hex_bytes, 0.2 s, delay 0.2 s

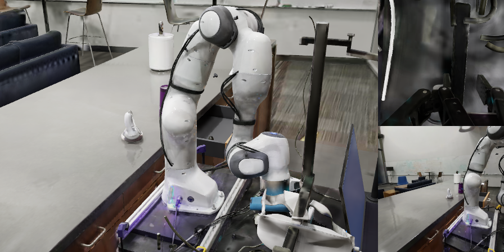R 266 846 1055, 6 97 -22, -95 13 28, 40. Camera 865, 0 39 92, 100 0 0

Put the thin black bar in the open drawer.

8017F57FB7F07F97F9FFF
